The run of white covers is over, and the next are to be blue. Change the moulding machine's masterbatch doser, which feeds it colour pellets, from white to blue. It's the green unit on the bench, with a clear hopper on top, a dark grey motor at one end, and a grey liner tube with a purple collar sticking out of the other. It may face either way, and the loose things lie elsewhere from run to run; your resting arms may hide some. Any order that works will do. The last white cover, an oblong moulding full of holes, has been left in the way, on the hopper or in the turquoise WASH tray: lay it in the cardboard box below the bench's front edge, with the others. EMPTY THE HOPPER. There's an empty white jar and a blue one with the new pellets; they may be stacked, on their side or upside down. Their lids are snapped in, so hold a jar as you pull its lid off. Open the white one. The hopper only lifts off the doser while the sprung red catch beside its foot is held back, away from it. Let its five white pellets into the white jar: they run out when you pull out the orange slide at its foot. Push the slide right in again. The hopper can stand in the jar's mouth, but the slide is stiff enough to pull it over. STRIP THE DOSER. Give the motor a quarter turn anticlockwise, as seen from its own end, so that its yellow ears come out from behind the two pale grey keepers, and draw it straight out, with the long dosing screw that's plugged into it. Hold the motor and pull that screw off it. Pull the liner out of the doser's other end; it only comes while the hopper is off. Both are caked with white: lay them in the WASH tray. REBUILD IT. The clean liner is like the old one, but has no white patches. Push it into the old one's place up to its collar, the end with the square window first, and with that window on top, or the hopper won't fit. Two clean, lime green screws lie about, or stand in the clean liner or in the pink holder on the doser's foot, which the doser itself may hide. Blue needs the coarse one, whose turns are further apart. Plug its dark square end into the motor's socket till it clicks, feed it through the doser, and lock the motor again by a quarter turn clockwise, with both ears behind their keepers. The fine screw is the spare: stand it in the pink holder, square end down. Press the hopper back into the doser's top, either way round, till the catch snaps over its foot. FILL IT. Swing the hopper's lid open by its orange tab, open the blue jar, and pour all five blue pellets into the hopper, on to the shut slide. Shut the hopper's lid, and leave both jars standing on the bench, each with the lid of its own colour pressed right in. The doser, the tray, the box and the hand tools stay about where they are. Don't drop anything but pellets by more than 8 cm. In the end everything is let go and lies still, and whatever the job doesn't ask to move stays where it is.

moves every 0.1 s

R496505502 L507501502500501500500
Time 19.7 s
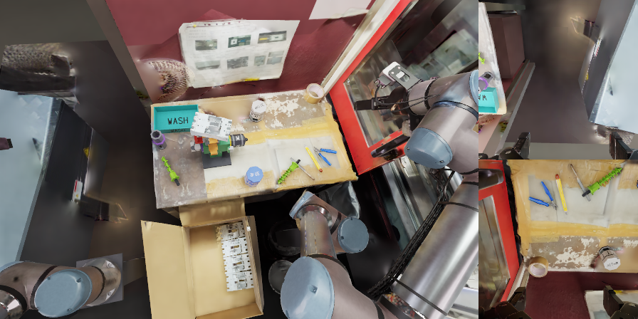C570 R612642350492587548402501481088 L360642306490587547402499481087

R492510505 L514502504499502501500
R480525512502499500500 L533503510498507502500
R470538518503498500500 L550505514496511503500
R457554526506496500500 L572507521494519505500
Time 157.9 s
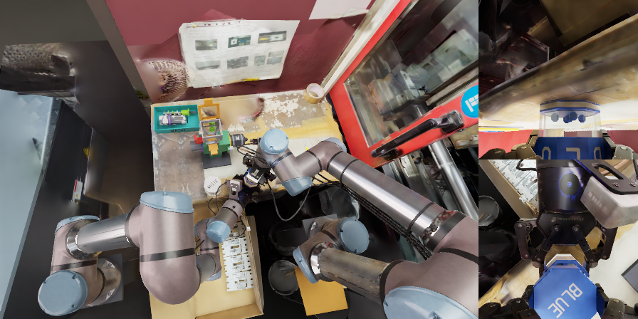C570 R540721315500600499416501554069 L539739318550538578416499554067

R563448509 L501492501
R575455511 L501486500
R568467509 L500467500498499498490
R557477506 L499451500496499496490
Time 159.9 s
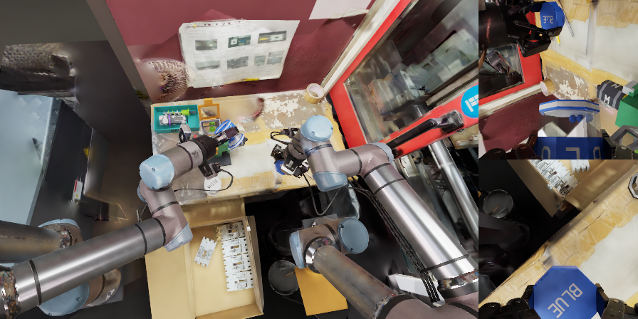C570 R563707318500600499416500554069 L508673337560551562439579494067

L491498505
L496499502
hold
hold
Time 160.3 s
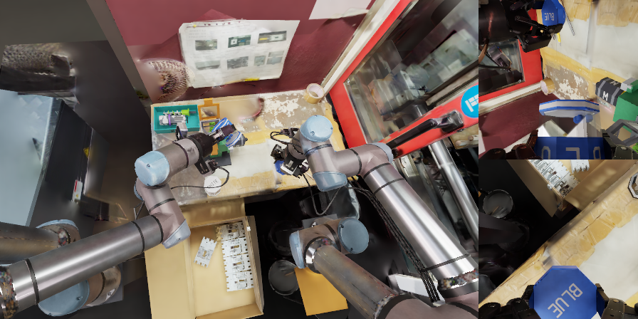C570 R563707318500600499416500554069 L507673337561551561440580493067

hold
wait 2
L500499500497500495490
L499499501494500491490
L497497502489500483490
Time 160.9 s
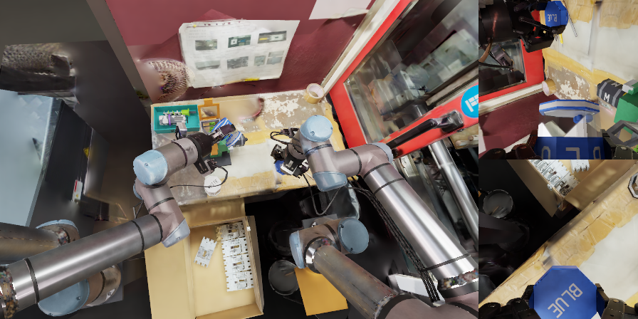C570 R563707318500600499416500554069 L507672337563550560443582491067

L496497503484500476490
L495496504481501472490
L495496504479501469490
L495496504480501471490
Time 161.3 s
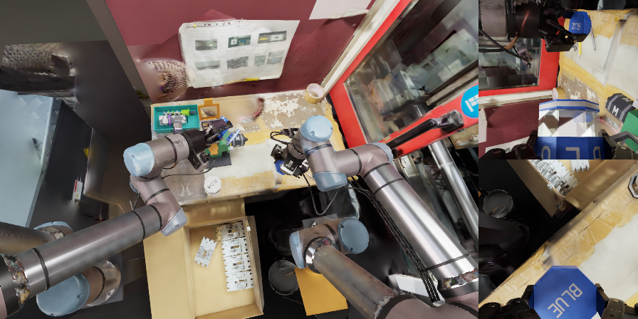C570 R563707318500600499416500554069 L506671338571544554459589481067

L494495504481500472490
L493495505482500474490
L492494505483500475490
L492494506483500476490
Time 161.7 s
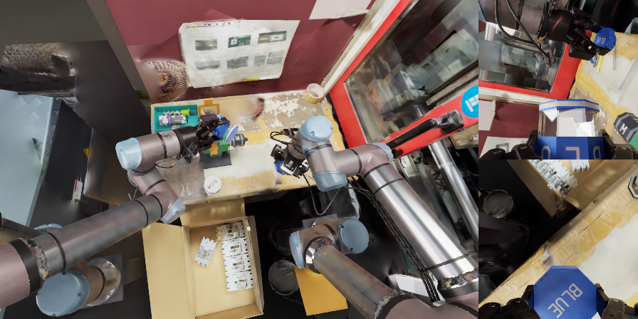C570 R563707318500600499416500554069 L504670339582534547483592465067

L492493506484500476490
L492493506484500476490
L492493506484500476490
L491494506484500476490
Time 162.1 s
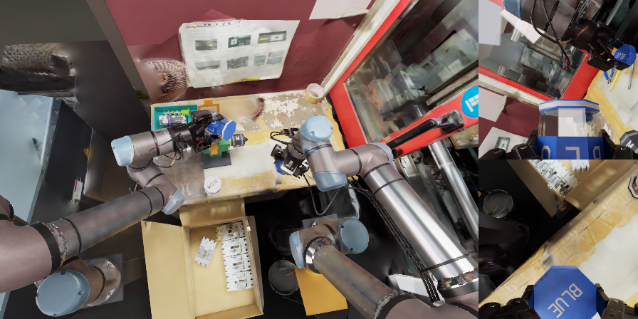C570 R563707318500600499416500554069 L502668341587524543498589454067

L491495507484500476490
L490495507483500476490
L490496507483500476490
L491496507485500478490
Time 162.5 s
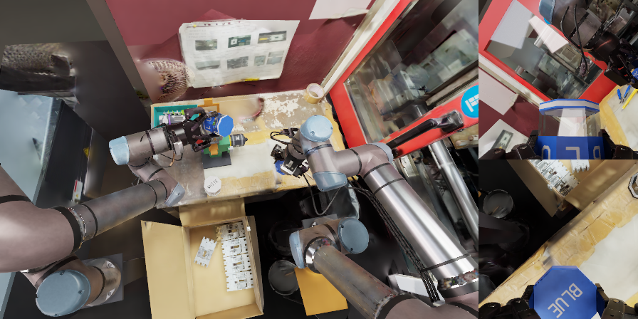C570 R563707318500600499416500554069 L500667342591511541517578440067

L492496507486500480490
L495497506490500485490
L497498504493500490490
L499499503496500495490
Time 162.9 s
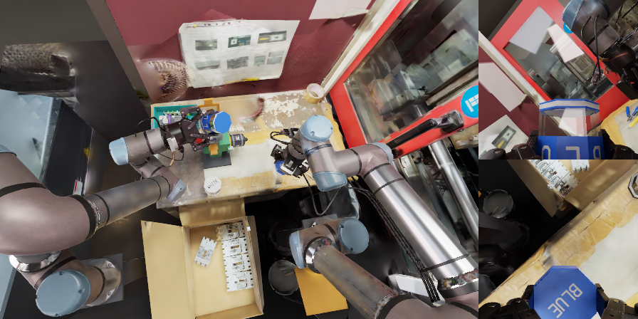C570 R563707318500600499416500554069 L498666343592502540528569433067

L500500502498500497490
hold
hold
hold
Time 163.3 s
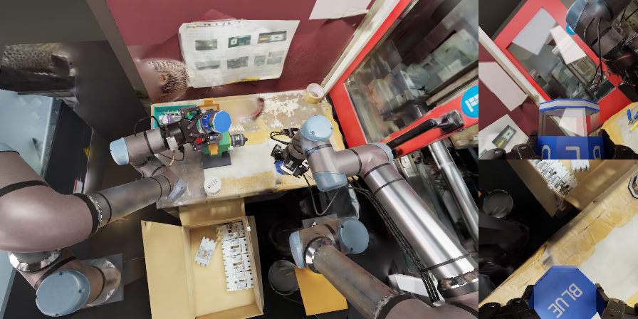C570 R563707318500600499416500554069 L498666344592501540529568433067

hold
hold
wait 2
L502501498504500505490
L504502497507500510490
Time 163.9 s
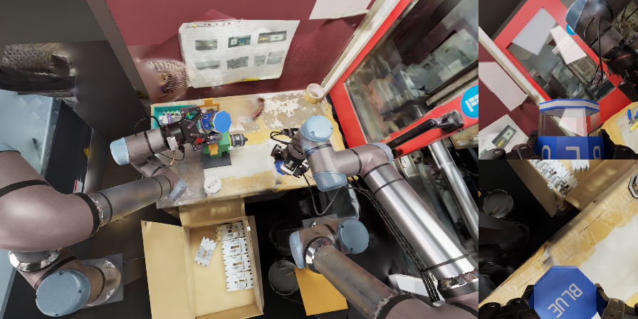C570 R563707318500600499416500554069 L498666344592501540528569433067

L509504493516500524490
L514506489524500536490
L518511486532500548490
L519515484538501556490
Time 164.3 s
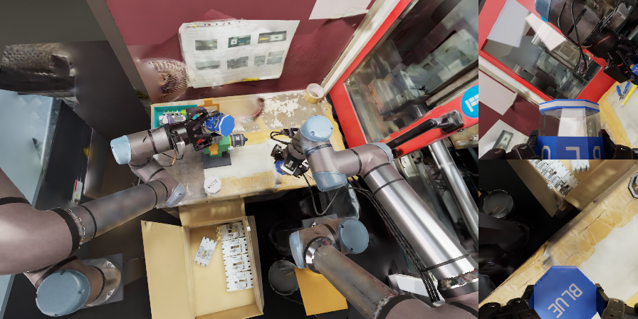C570 R563707318500600499416500554069 L501667343590514542514581444067

L518518484541501562490
L515518485543502565490
L522519480541502561490
L529518475538502557490
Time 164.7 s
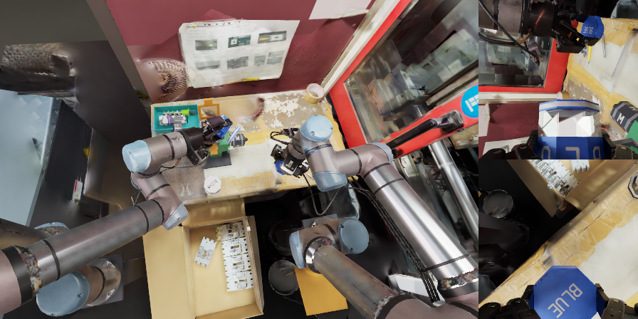C570 R563707318500600499416500554069 L507672339573543553463590478067

L548506463533503548490
L565493454528503541490
L571509451527504537490
L573530450527505536490
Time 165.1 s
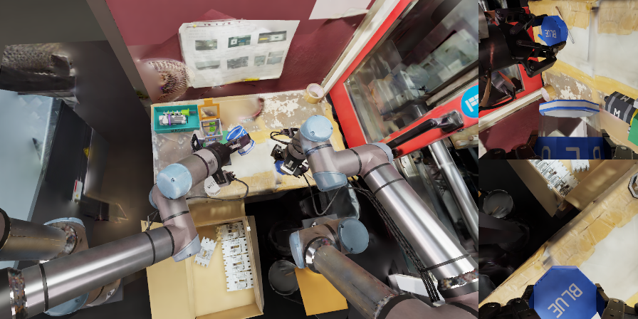C570 R563707318500600499416500554069 L521674329557552564432573501067

L562560458529506537490
L551584465530507539490
L538600473531507539490
L529608479532507540490
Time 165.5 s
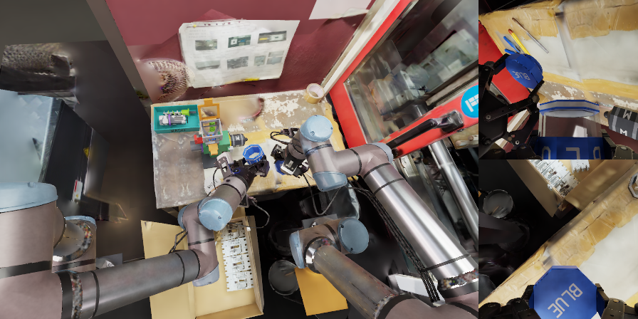C570 R563707318500600499416500554069 L534692321544551574413546520067

L521614484531507537490
L515617488529507535490
L510610491524506529490
L506602493520504523490
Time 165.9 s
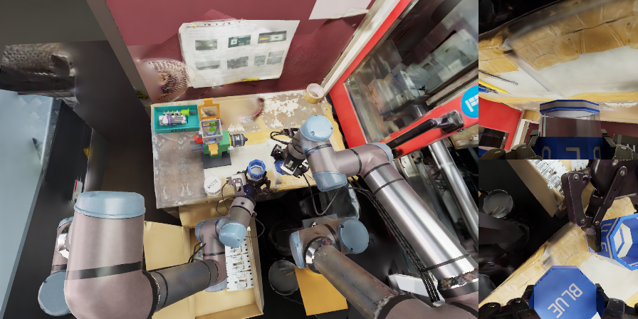C570 R563707318500600499416500554069 L539716318535544583406516531067

L503582495514503516490
L501564497509502510490
L500546498505501505490
L499533499502500503490
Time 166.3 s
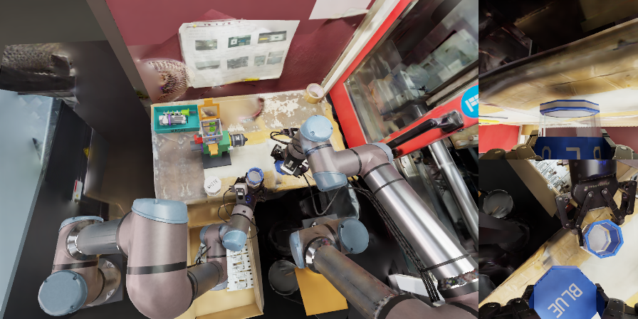C570 R563707318500600499416500554069 L539736317532539586406500535067

L499521500
L499513500
L500507500500500500520
L500503499500500500520
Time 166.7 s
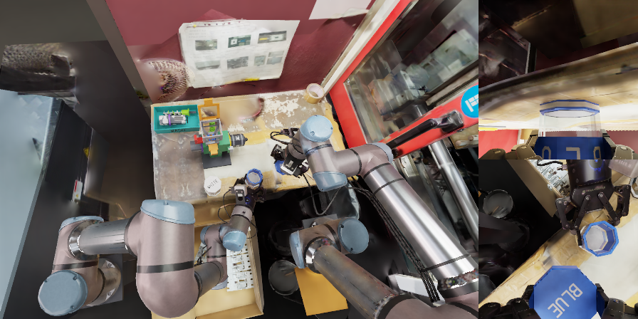C570 R563707318500600499416500554069 L539739317532538587406499534067

L500502499500500500520
L500502499500500500520
L500501499500500500515
hold
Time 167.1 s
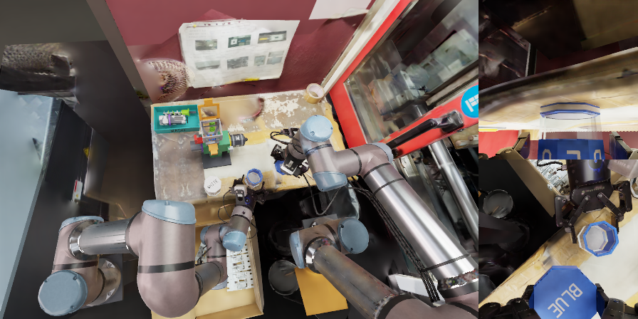C570 R563707318500600499416500554069 L539740317532538587406500534087

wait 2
L497497494
L495494488
L490488474
L486481461
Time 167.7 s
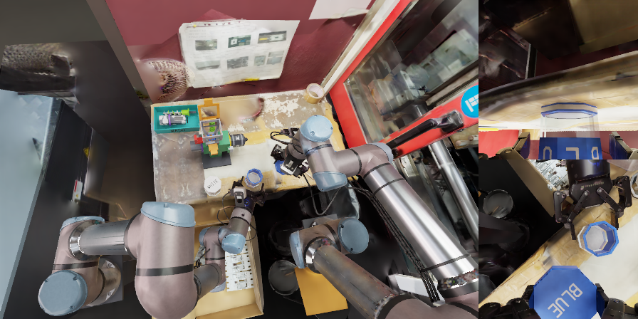C570 R563707318500600499416500554069 L538739314532538587406499534087

L478469455498500501463
L472458453497499502463
L464441474493497504463
L459428496489496505490
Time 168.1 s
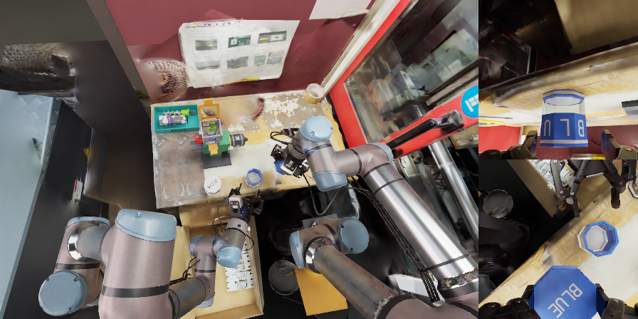C570 R563707318500600499416500554069 L532730304530541586406499534066

L456419519484493507477
L454415535480492508491
L453413545475489508500
L453412551472487508500
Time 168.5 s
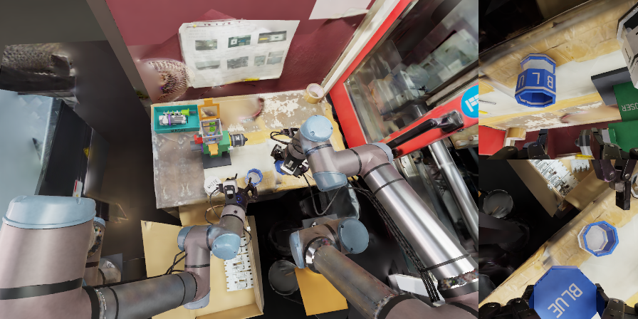C570 R563707318500600499416500554069 L523710311522556580404497528050

R495502500500497500490 L453411554469485507500
R491504499500495500490 L453411556467483506500
R480508497501485500490 L453410557466482504500
R470511495501476500490 L453410558465480503500
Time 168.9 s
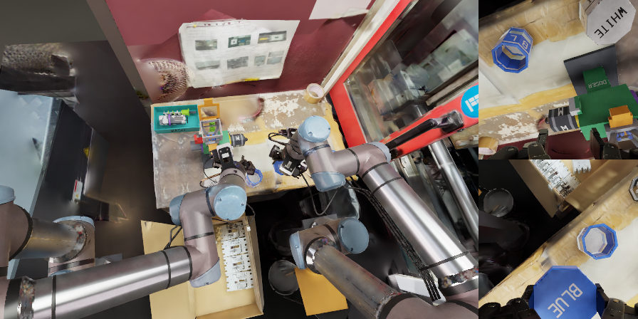C570 R561708318500600499413500550069 L513690324508576565401497516050

R460515493501462500490 L453410559465479501500
R453518491500451500490 L454411559465479499500
R449521491500442500490 L454413561468479498500
R447524490500437500490 L454415562470480497500
